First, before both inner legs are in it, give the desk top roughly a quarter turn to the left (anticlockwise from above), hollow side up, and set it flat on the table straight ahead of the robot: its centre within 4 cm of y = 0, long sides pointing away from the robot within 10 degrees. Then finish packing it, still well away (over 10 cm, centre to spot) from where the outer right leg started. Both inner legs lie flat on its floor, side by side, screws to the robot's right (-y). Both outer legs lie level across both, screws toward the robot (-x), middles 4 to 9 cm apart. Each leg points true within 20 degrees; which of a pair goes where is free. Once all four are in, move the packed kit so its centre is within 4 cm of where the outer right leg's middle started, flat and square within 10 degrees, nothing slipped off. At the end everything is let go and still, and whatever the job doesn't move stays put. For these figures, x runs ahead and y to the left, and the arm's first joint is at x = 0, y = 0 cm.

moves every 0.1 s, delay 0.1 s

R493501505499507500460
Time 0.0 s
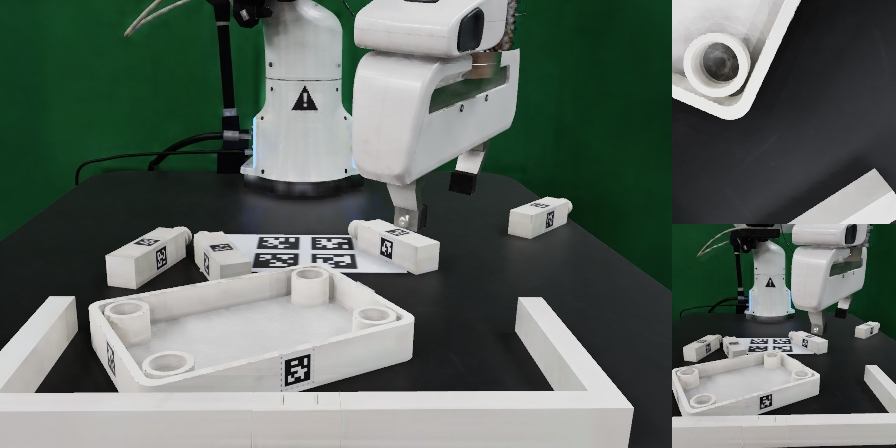C516 R520531375498600510554493584080e497404457

R487503510497513500460
R481504515496519500473
R478503519495522499492
R484498517496517499500
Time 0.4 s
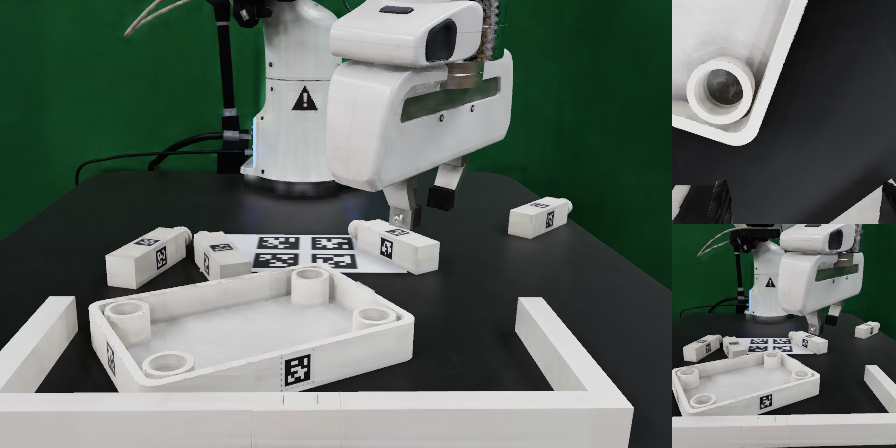C516 R517534376498600508563495577040e496404457

R485494517496516499500
R487491516496515499500
R487491515496515499500
R490492513497512500500
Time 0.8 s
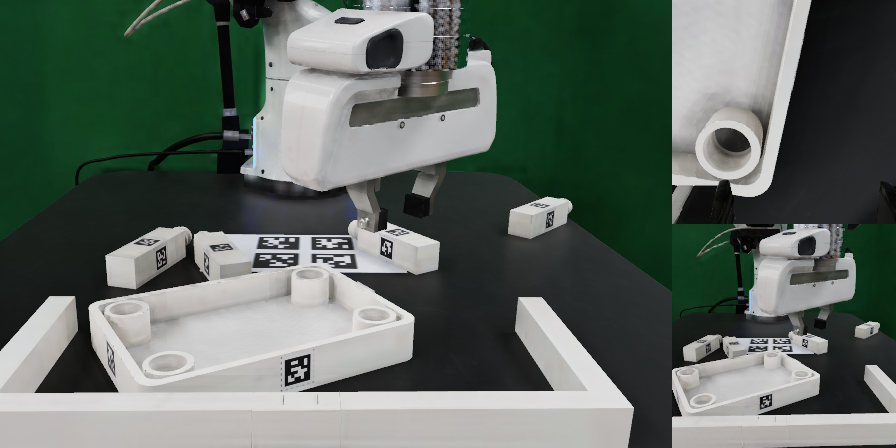C516 R512535379499600505574497567039e496403458

R491493512497511500500
R492493511497510500500
R493493511497510500500
R493493511497510500500
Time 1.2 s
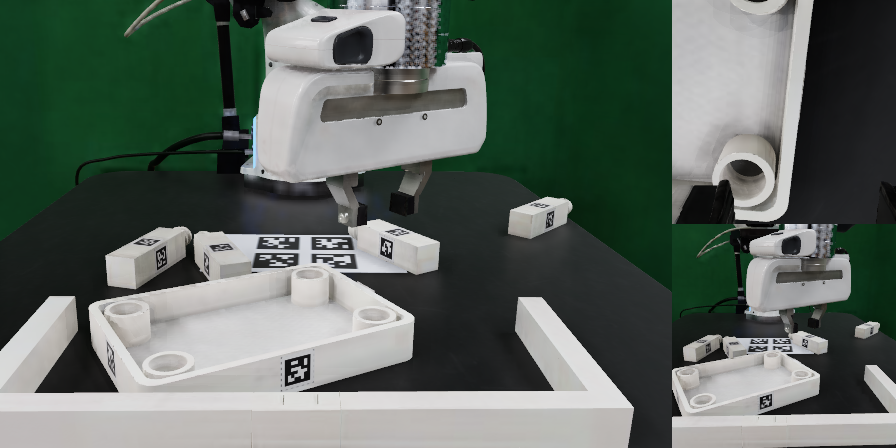C516 R509535381499600503580499560039e495402460

R493493511497510500500
R494493511497508500500
R497493509498506499500
R499492507498504499500
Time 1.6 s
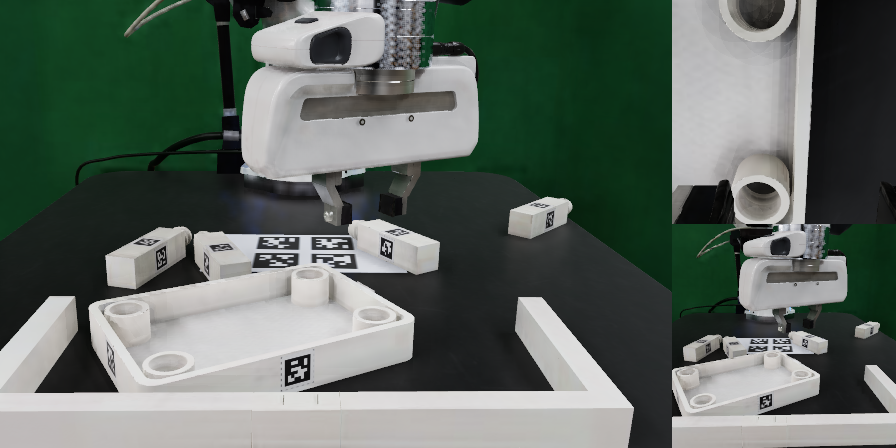C516 R507536383499600501584500554039e495401461

R500492506499503499500
R501492505
R501492505
R501492505
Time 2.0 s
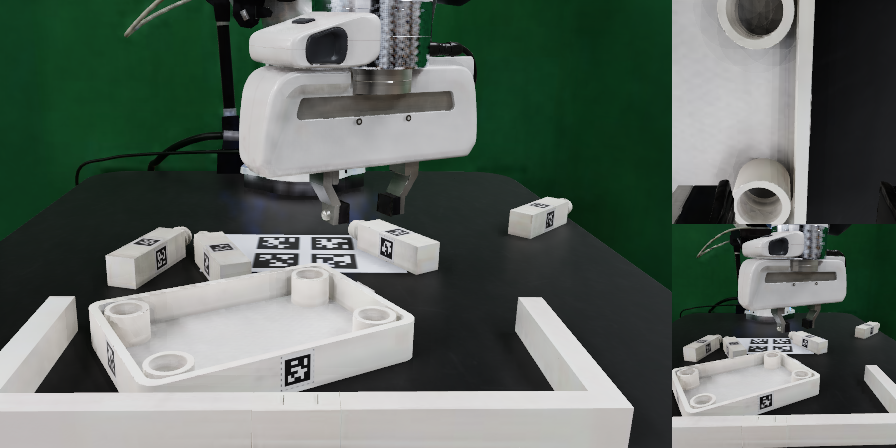C516 R506536384499600501585500553039e495401461

R501492504
R500494503
R500497502
hold
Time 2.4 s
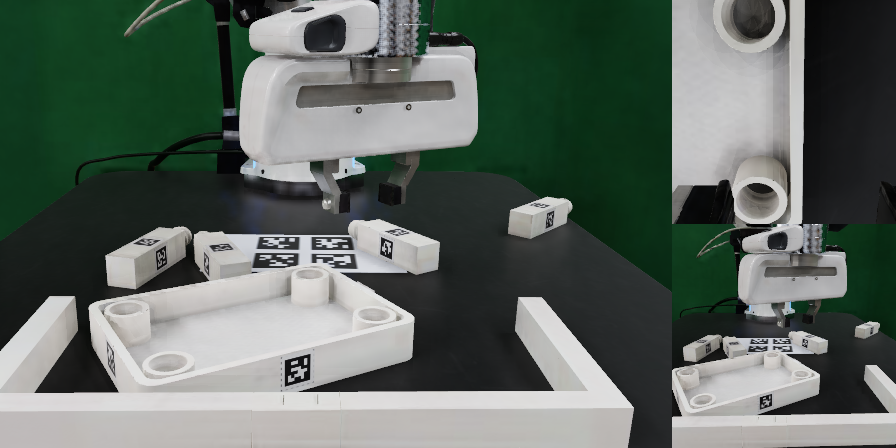C516 R507534385500600500586500551039e495399463

hold
R500502499
R500502498
R500502498
R500502498
R500502498
R500502498
R500502498
R500502498
R500516498
R500530499
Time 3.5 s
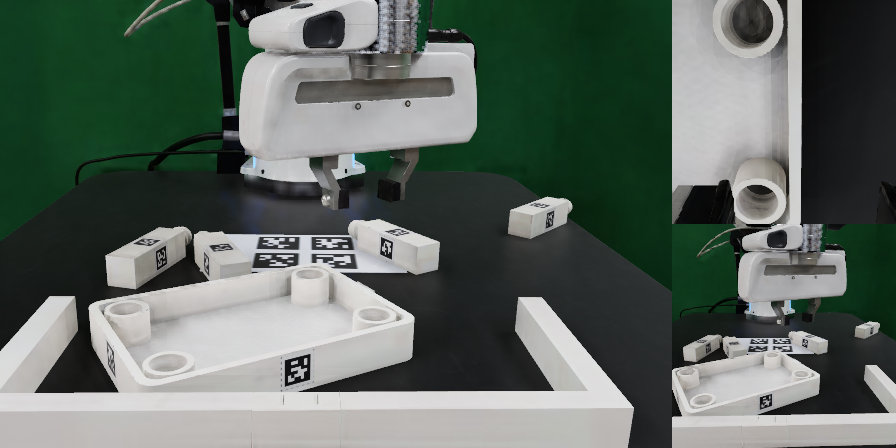C516 R506533385500600500586500551039e495399463

R500540499
R500544499
R500539498
R500531496
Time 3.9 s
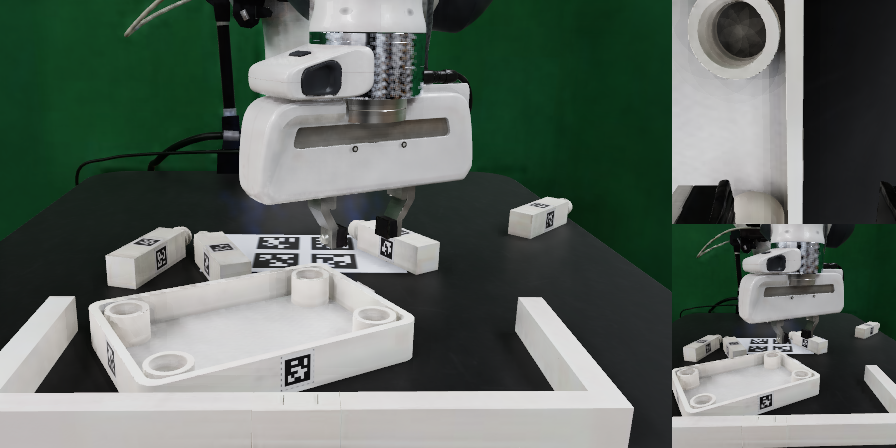C516 R506541386500600500586500551039e495403458

R501523494
R501518494
R501514494
R501511495
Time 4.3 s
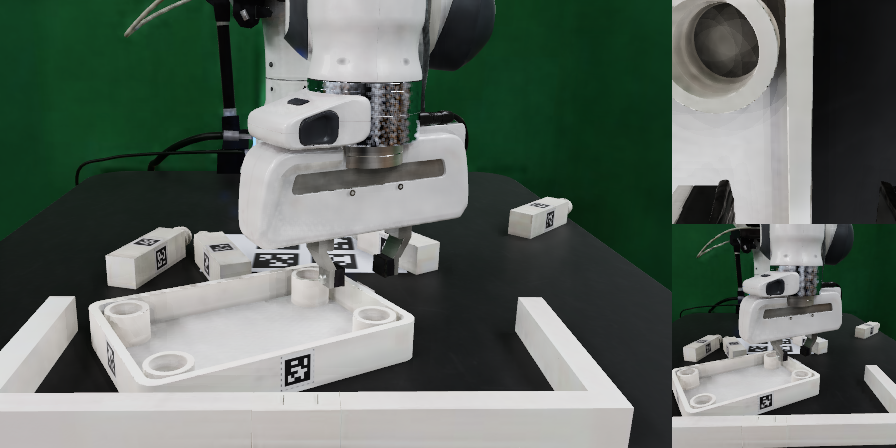C516 R506550386500600501586500551039e496408452

R501510495
R501510496
R501511496
R501511496
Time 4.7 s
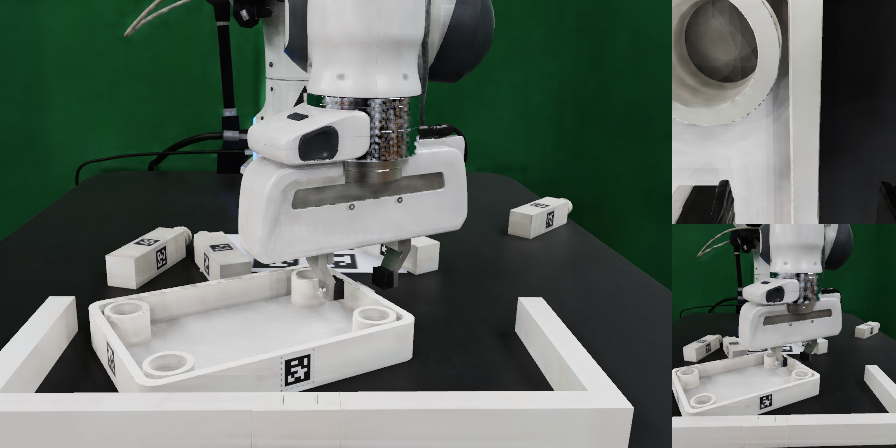C516 R506552386500600500586500550039e496409450

R502508496
R502506496
R502503496
R501502496
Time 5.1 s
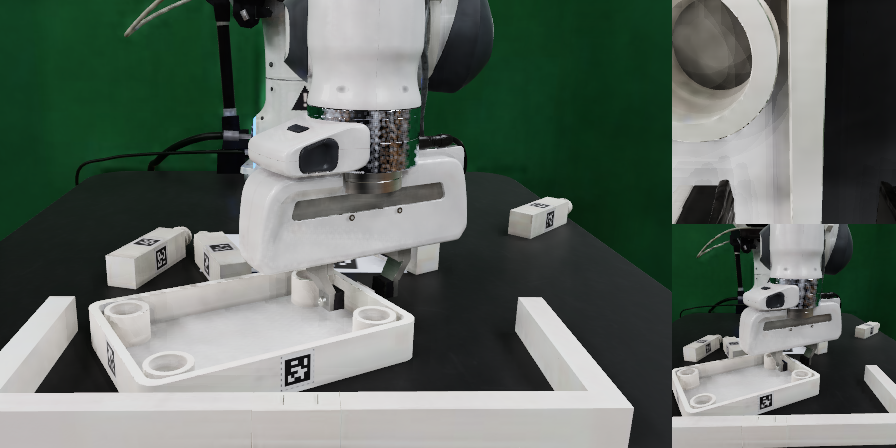C516 R506555386500600501586500551039e496411449

R501501496
R501502496
R501502497
R500502498
hold
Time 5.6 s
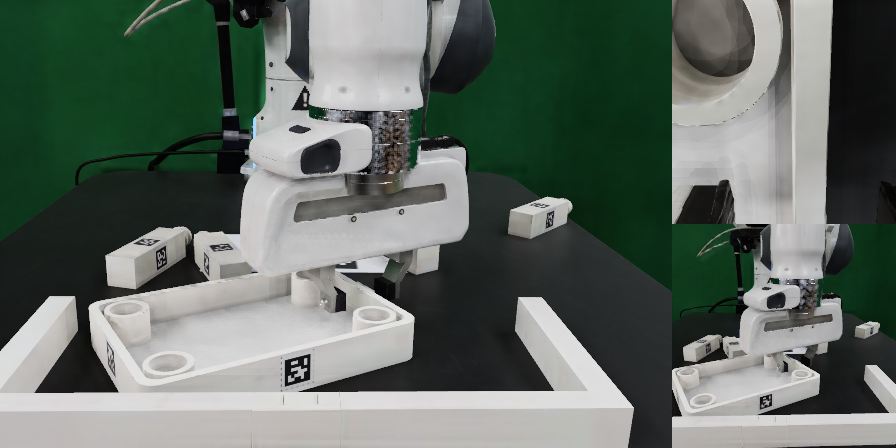C516 R506555385500600500586500551039e497411449

hold
hold
hold
hold
R500499501500499501462
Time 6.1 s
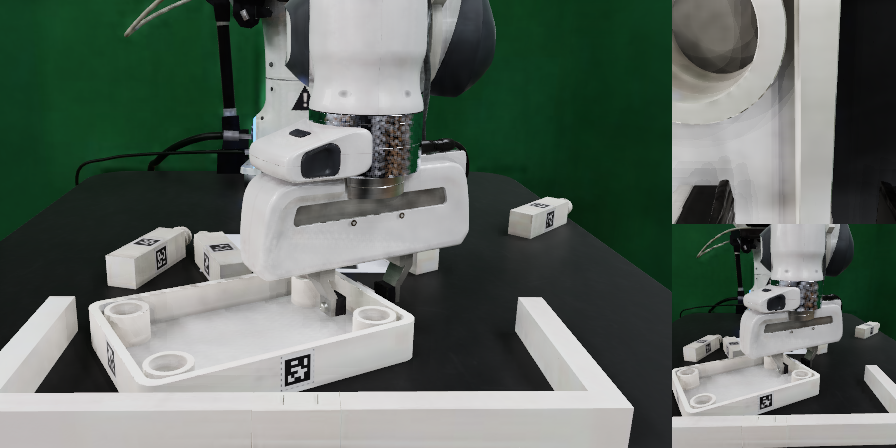C516 R506555385500600500586500551039e497412448

R500499501500500501462
R500499501500500500477
R501499501500500500495
R500499501500500500495
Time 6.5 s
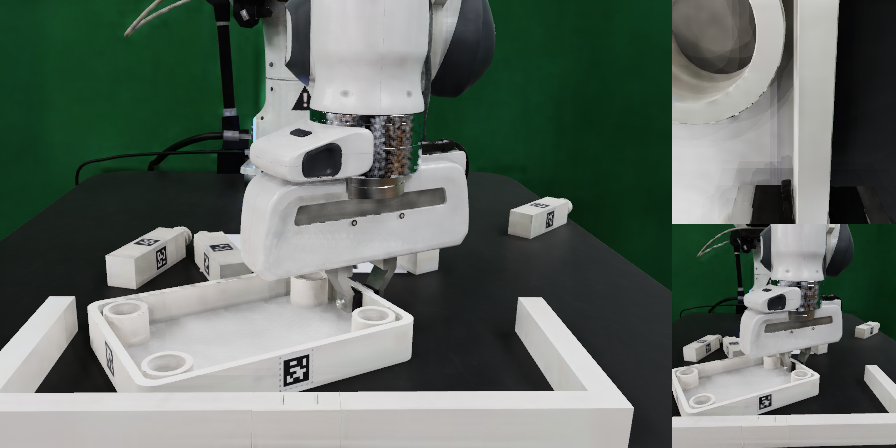C516 R506555385499600500586500551006e497411449

R500499501500500500495
R500479501
R500459501
R499455503
R499455506
R498465511500494500495
R497475513500488500495
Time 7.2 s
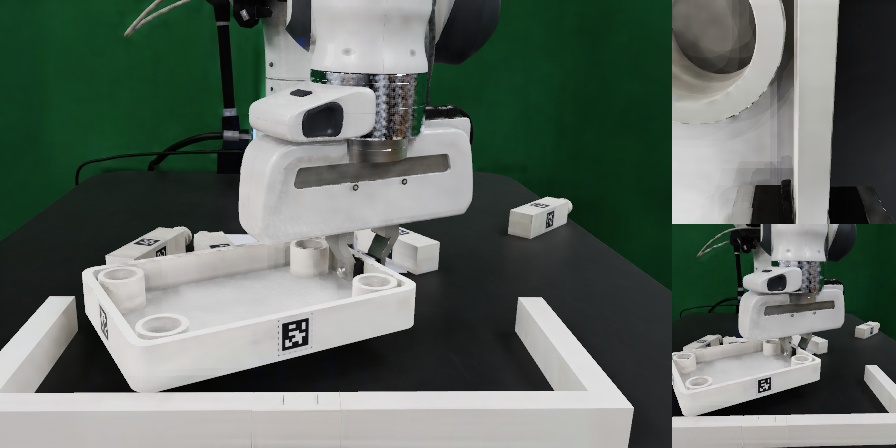C516 R506547384499600500586501551006e496407453

R496484516500481499495
R495488516500477499495
R494490516500474499495
R494490516500473499495
